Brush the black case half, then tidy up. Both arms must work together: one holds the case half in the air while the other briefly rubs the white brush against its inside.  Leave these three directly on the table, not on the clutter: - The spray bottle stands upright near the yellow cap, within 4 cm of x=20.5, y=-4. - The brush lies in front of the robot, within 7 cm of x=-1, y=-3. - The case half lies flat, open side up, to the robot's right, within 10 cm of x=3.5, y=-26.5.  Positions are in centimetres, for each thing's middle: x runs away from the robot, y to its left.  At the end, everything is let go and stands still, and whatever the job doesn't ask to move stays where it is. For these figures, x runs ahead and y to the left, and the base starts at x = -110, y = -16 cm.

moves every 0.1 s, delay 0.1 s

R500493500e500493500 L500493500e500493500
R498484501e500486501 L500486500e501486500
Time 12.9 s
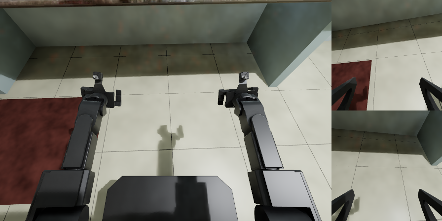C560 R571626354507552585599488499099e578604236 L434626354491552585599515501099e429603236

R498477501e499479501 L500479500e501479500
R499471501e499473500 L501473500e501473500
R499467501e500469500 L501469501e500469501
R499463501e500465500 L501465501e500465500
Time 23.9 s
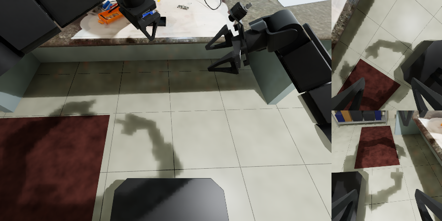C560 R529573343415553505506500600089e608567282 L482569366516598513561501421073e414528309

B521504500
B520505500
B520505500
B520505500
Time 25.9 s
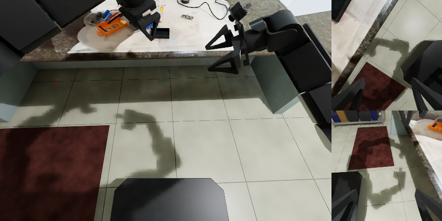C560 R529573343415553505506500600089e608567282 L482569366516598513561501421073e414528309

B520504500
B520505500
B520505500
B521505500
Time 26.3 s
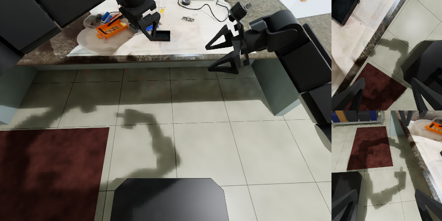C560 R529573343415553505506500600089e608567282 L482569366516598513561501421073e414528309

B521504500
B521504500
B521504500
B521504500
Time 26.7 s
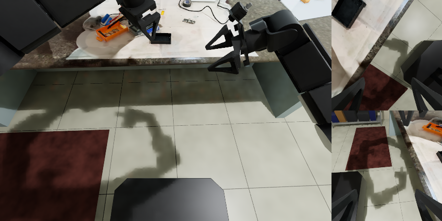C560 R529573343415553505506500600089e608567282 L482569366516598513561501421073e414528309

B520504500
B520504500
B520504500
B520505500
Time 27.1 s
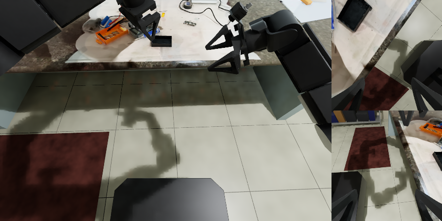C560 R529573343415553505506500600089e608567282 L482569366516598513561501421073e414528309

B521505500
B521505500
B521504500
B521504500
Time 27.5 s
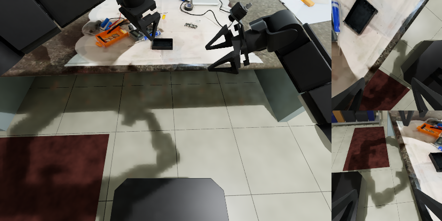C560 R529573343415553505506500600089e608567282 L482569366516598513561501421073e414528309

B521504500
B520504500
B520504500
B520504500
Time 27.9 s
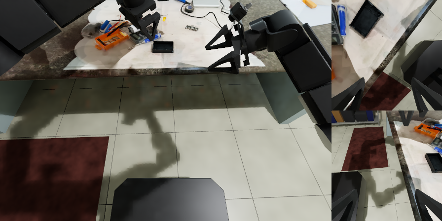C560 R529573343415553505506500600089e608567282 L482569366516598513561501421073e414528309

B520504500
B521505500
B521505500
B521505500
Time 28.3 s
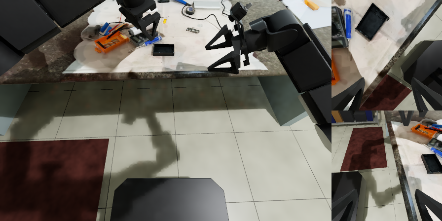C560 R529573343415553505506500600089e608567282 L482569366516598513561501421073e414528309

B521504500
B521504500
B521504500
B521504500
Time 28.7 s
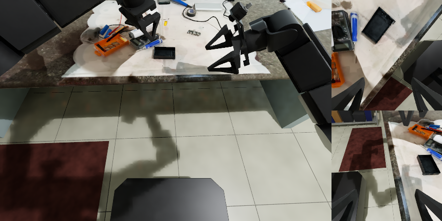C560 R529573343415553505506500600089e608567282 L482569366516598513561501421073e414528309

B520504500
B520504500
B520505500
B520505500
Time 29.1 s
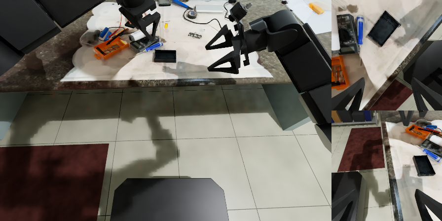C560 R529573343415553505506500600089e608567282 L482569366516598513561501421073e414528309

B521505500
B521504500
B521504500
B521504500
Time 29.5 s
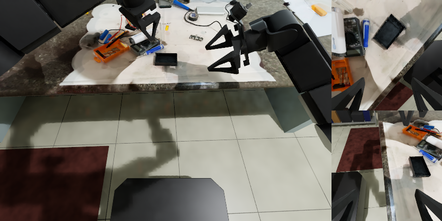C560 R529573343415553505506500600089e608567282 L482569366516598513561501421073e414528309

B521504500
B520504500
B520504500
B520504500
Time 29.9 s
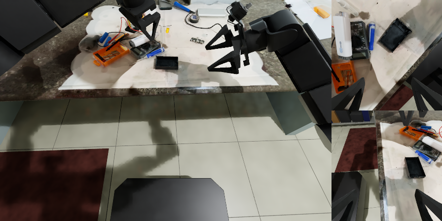C560 R529573343415553505506500600089e608567282 L482569366516598513561501421073e414528309

B520505500
B521505500
B521505500
B521504500
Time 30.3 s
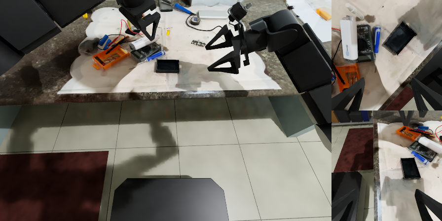C560 R529573343415553505506500600089e608567282 L482569366516598513561501421073e414528309

B521504500
B521504500
B521504500
B520504500
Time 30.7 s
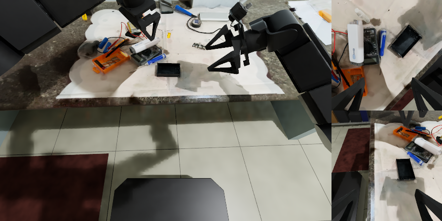C560 R529573343415553505506500600089e608567282 L482569366516598513561501421073e414528309

B520504500
B520504500
B520505500
B521505500
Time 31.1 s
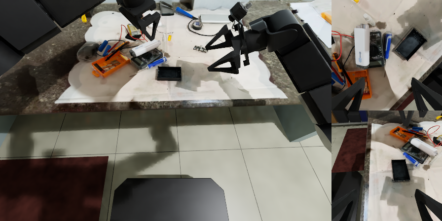C560 R529573343415553505506500600089e608567282 L482569366516598513561501421073e414528309

B521505500
B521504500
B521504500
B521504500
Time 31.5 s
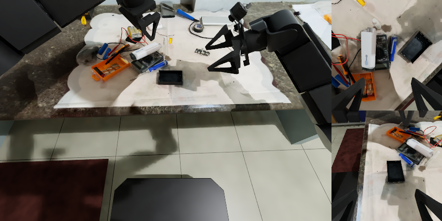C560 R529573343415553505506500600089e608567282 L482569366516598513561501421073e414528309

B521504500
B516504500
B511503500
B506502500
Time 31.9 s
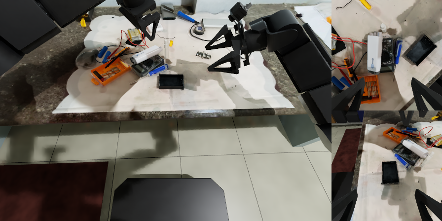C560 R529573343415553505506500600089e608567281 L482569366516598513561501421073e414528309

hold
hold
hold
R497501500 L500501502499500499500
R494504501 L500503503
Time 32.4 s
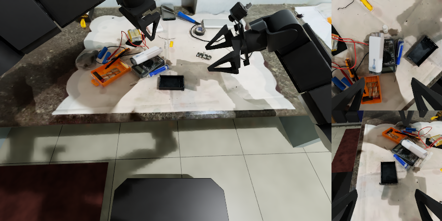C560 R529573343415553505506500600089e608567281 L482569366516598513561501421073e414528309

R488513502499499500500 L499509507497501498495e503487503
R480518502 L500513509495502497495e506484505
R472526503499498501500 L492519516495501500493
R468532502498498502500 L496521519494501496500
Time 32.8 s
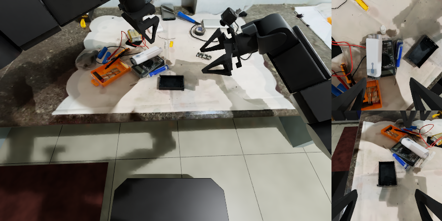C560 R525578344417555505505499600089e603570283 L482573368520598508558495419067e416526310

R466534503497499503500 L500526518492502495495
R468534504498499502500 L499530517492501495500e527497511
R473528503497500502500 L497528515493500496500e526494510
R477523503497500503500 L490523515495500501500
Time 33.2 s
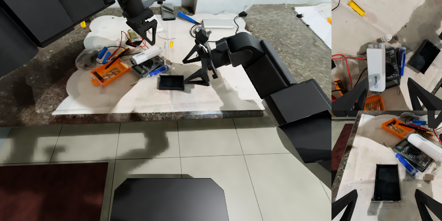C560 R512591345416555502502499600089e592577285 L483583373528596498553483417061e422526313

R486516502 L497507514497499499500
R490510501497501502500 L501503510
R496506500e499499500 L502500505
R497503499e502498500 L502498502
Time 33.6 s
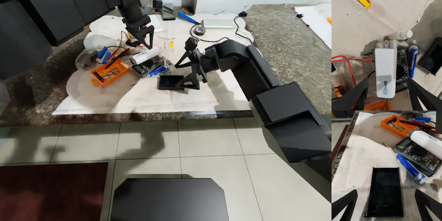C560 R507596347415553501502500600089e585580285 L481588377528596494553479418061e429526315

R500504498 L503497501
R502503499 L504496500e504493502
R503503499 L504497500e504493502
R503503499 L500497501
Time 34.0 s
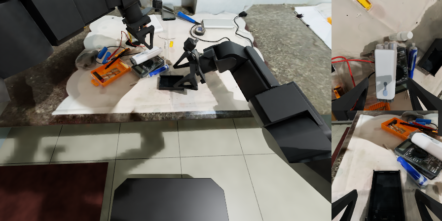C560 R506597346415552501501501600089e585580286 L481588377529595494553479418061e429526315

R503501500 L502497501
R502501500 L502498500
L502498500
L502498500
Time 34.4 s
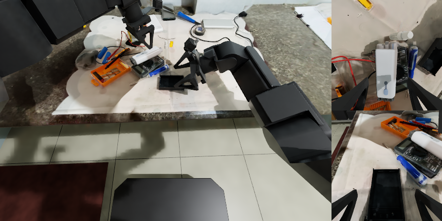C560 R506597346415553501502501600089e585580285 L481588377529596494553479418061e429525315

L502498500
hold
hold
hold
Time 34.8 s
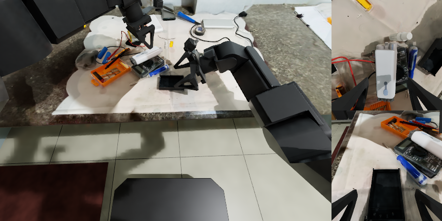C560 R506597346415553501502501600089e585580285 L481588377528596494553479417061e430525315

hold
R501502500 L500504499498500498500
R501505499 L500508499498500498500
R502511499 L499518499497499498500
R502516499 L500524496495500497500
R500513500e501500498 L500528494495500497500
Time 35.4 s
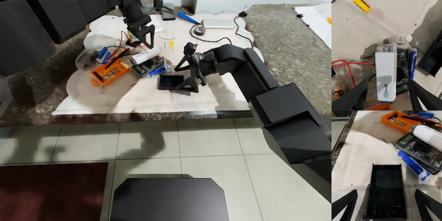C560 R508601346416555501501500600089e585580285 L482589378532595493551476417061e432526316

R496508500e502497501 L499524496496499499500
R497507498 L497515498e507502501
R501503501 L498511499
R502500502 L496508498
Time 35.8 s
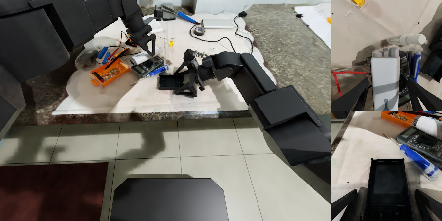C560 R507605345415553501502501600089e586581284 L483597376535593489550472418061e436529316

R502499502 L498504499
R502499502 L498503499
R502499502 L498503499
R502499502 L498503498
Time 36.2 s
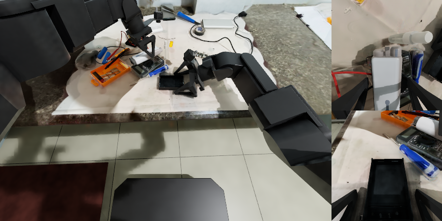C560 R507605346415552501502501600089e586581284 L482597377534593489550472418061e436529316

R501499502 L499502498
L499501499
L498502499
L499501499
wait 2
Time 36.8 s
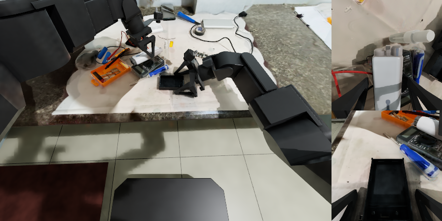C560 R507605345415553501501501600089e586580285 L482598376534593489550472418061e436529316

hold
hold
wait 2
R500499501500500500460 L500499500500500500468
R500499501500500500460 L500499500500500500468
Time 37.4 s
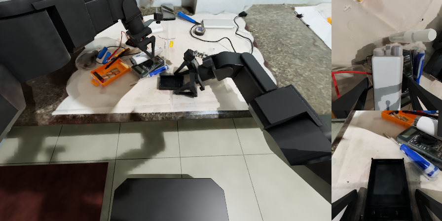C560 R507605346415553501502501600083e586580285 L482598376534593488550472418054e436530316

R499499498500500500470 L500499500500500500480
R497499497500499501488 L500499500500500499488
R497498496500499501488 L500499500500500500488
R498499497500499501488 L499499500500499500488
